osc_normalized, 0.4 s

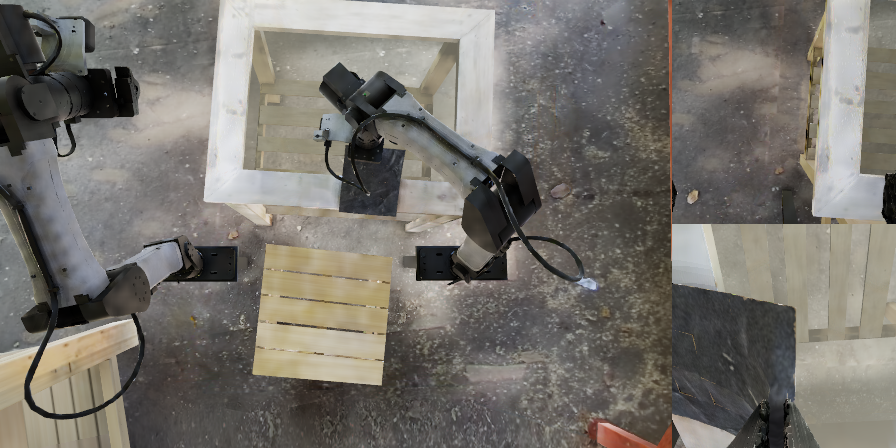R 246 -80 96, -1 -6 -100, 99 -15 0, 8. L 276 352 315, 48 1 -88, 1 -100 0, 94. Camera 6 9 941, 9 -3 -100, 0 -100 3

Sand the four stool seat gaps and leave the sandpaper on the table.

[0.272, 0.001, -0.182, -0.003, -0.007, 0.001, 1.00, 0.000, 0.000, 0.000, 0.000, 0.000, 0.000, -1.00]
